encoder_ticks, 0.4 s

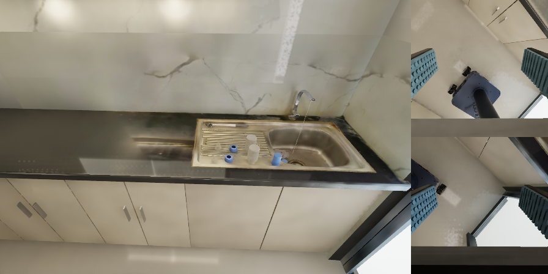R joints 49 -9 -114 101 120 -21, 346 -495 404, 29 3 -96, 61 -77 17, 84. L joints -51 -9 -114 80 -123 120, 349 502 399, 28 0 -96, 64 -75 18, 84. Torso joints 378. Base. Head 0 37. Camera 103 2 724, 80 0 -61, 0 -100 0
2602,1944,749,3194,3415,1810,84,1469,1948,749,2956,647,3415,84,378,0,0,2048,2048,2473

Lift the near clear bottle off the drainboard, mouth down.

2602,1944,748,3194,3415,1810,84,1469,1948,749,2956,647,3415,84,378,20,6,2048,2048,2473
